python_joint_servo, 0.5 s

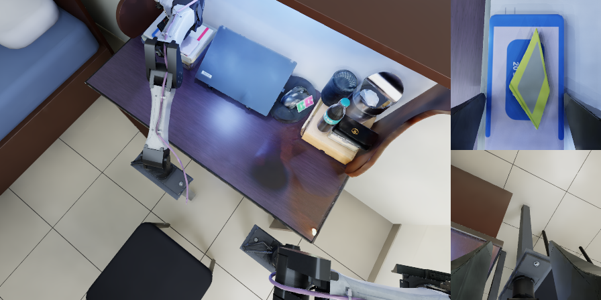R joints -65 74 76 -68 0 0, 110 -484 212, 17 -37 -91, -90 -43 0, 62. L joints 23 147 136 -58 -49 -62, 466 564 82, -8 78 -62, 100 8 -2, 87. Camera -17 -47 853, 25 18 -95, 58 -81 0
right.servo_j([-1.136, 1.295, 1.323, -1.179, -0.003, -0.006])
right.gripper.move(0.062)
left.servo_j([0.398, 2.564, 2.378, -1.018, -0.850, -1.074])
left.gripper.move(0.087)

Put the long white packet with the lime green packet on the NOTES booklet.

left.servo_j([0.415, 2.357, 2.023, -0.722, -0.788, -1.081])
